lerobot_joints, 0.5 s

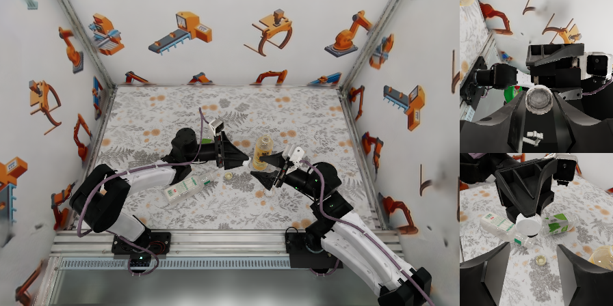R joints 32 31 22 11 -29 1, 189 -94 244, 50 87 2, 87 -50 0, 56. L joints -39 86 41 44 46 -86, 212 -49 245, 10 -99 1, -1 1 100, 32. Camera -167 5 945, 50 -1 -87, 0 -100 1
{"right_j1.pos": 32.4, "right_j2.pos": 31.4, "right_j3.pos": 22.4, "right_j4.pos": 10.5, "right_j5.pos": -28.5, "right_j6.pos": 1.5, "right_grip.pos": 59, "left_j1.pos": -39.0, "left_j2.pos": 86.4, "left_j3.pos": 41.0, "left_j4.pos": 44.4, "left_j5.pos": 46.2, "left_j6.pos": -86.4, "left_grip.pos": 33}

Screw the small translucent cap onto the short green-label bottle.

{"right_j1.pos": 33.0, "right_j2.pos": 31.7, "right_j3.pos": 22.3, "right_j4.pos": 10.8, "right_j5.pos": -27.9, "right_j6.pos": 1.4, "right_grip.pos": 59, "left_j1.pos": -39.2, "left_j2.pos": 86.5, "left_j3.pos": 41.1, "left_j4.pos": 43.6, "left_j5.pos": 46.0, "left_j6.pos": -86.0, "left_grip.pos": 28}
